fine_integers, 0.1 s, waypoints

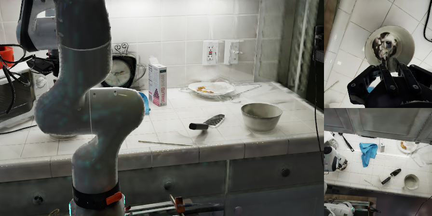R 416 56 101, 0 -1 -100, 90 43 0, 27. Camera -853 45 572, 90 -23 -36, -25 -97 -1
41564,5578,10128,16795,26520,-92,2682

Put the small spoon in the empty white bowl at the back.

42122,5671,10096,16827,26553,18,2665
